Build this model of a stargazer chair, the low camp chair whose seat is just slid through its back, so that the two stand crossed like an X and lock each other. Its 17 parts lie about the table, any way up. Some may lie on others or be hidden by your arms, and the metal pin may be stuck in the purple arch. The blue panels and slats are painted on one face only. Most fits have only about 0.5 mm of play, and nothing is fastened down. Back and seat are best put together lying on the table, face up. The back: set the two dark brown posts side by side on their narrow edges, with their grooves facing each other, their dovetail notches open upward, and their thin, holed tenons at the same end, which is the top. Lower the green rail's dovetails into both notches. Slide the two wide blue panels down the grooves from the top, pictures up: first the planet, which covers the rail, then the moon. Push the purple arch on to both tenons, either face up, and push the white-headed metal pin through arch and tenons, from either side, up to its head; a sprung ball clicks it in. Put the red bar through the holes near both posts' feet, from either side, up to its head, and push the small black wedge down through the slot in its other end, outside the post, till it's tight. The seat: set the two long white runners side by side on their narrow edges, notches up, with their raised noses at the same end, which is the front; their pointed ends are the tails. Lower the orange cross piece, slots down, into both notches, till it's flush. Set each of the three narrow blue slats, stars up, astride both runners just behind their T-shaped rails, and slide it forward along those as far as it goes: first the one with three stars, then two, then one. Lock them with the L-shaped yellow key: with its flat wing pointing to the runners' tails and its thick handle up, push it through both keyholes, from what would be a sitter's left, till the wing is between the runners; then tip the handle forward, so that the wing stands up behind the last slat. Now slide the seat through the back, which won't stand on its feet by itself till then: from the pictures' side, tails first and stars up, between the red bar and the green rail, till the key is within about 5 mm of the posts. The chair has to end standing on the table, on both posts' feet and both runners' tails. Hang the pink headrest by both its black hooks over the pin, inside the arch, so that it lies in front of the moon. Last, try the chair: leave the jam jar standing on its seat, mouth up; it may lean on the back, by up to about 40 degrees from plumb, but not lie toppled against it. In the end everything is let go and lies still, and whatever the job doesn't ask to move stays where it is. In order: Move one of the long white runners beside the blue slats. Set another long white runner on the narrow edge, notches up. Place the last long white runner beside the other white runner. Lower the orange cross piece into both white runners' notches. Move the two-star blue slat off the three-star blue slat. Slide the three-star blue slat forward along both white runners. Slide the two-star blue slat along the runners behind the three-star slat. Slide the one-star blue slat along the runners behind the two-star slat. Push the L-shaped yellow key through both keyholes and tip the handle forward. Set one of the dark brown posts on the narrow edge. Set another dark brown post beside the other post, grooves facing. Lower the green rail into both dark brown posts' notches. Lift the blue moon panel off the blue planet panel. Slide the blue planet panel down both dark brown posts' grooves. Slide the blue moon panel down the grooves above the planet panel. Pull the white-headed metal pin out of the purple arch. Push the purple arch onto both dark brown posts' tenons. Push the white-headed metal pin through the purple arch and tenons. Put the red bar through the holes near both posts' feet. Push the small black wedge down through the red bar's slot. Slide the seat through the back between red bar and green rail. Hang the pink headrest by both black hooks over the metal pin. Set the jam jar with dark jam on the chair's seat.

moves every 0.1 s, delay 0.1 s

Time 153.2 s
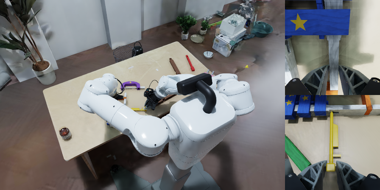C551 R505765432448586500501501600014e615701427 L452773444500599515400500500014e450659372

R499501502
R498502501
R496501500e494490508
R494501501e493487511
R495500503
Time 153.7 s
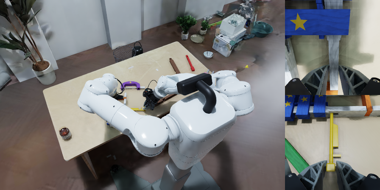C551 R503765433449586500502501600014e613698430 L452773444500599515400500500014e450659372

R495501501
R494501500
R494500500e493490508
R494500501e492487510
R494500503
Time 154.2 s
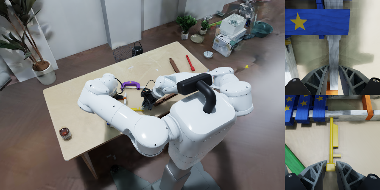C551 R500765433449586500502501600014e609696432 L452773444500599515400500500014e450659372

R495501502
R494501501
R494501501e491490507
R495500501e492487508
R495500503
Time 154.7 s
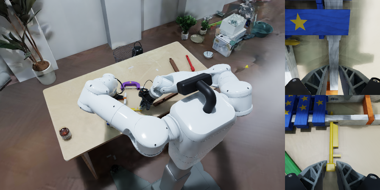C551 R497765433449586500502501600014e606693435 L452773444500599515400500500014e450659372

R493501501
R496501501
R498500501e495489505
R498500501e494487506
R497500502
